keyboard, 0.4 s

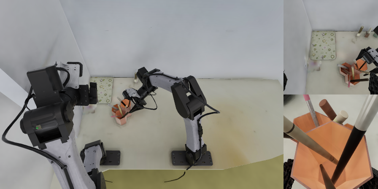R -55 770 393, -69 58 -43, -50 3 86, 70. L -200 462 310, 0 63 78, 100 1 -1, 94. Camera 856, 2 85 52, 100 -3 0

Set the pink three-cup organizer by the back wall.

R> d32 r29 w11 e4 l1
